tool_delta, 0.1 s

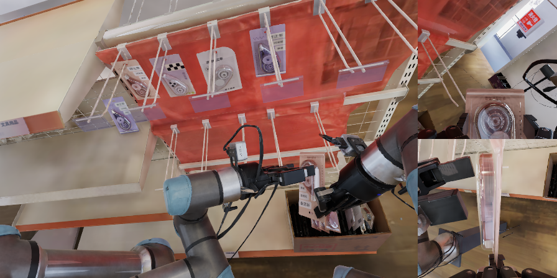R 104 591 201, -50 86 -10, 85 51 10, 3. L 80 554 293, 88 39 28, 48 -70 -53, 70. Camera 1478, -21 78 60, 97 26 0

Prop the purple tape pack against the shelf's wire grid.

R500500500500500500498 L498499505500500500501
